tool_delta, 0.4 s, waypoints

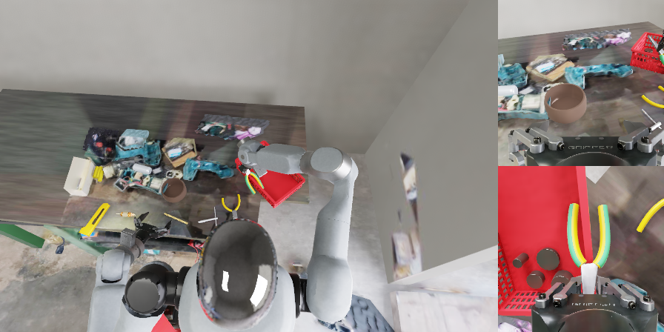R 22 1196 679, -5 96 27, -83 11 -55, 22. L -331 1127 422, 24 56 79, 95 2 -30, 102. Camera 1297, 2 86 51, 100 -3 0

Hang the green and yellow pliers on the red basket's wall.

R500500503500500500478
